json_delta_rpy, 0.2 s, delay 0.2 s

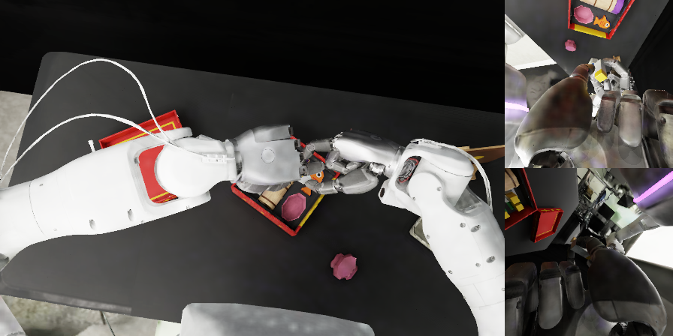R 405 -22 259, -50 71 -50, -86 -47 19, 15, tips -45 -83 193, -43 -106 194, -26 -77 96, -8 -80 90, 10 -87 79. L 402 -3 295, 16 -35 -92, 59 -72 37, 34, tips -48 74 194, -47 116 195, -25 79 99, -6 81 93, 14 87 84. Camera 257 46 1030, 19 3 -98, 18 -98 0

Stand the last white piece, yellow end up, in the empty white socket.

{"right": {"position": {"x": -0.1, "y": 0.2, "z": 0.4}, "grip": 0.00}, "left": {"position": {"x": -0.1, "y": -0.5, "z": 0.0}, "rotation": {"roll": 0.0, "pitch": -0.4, "yaw": -0.1}, "grip": 0.00, "thumb": {"thumb_x": 4.2, "thumb_y": 8.8, "thumb_z": -3.6}, "index": {"index_x": 3.3, "index_y": -9.0, "index_z": -3.2}}}
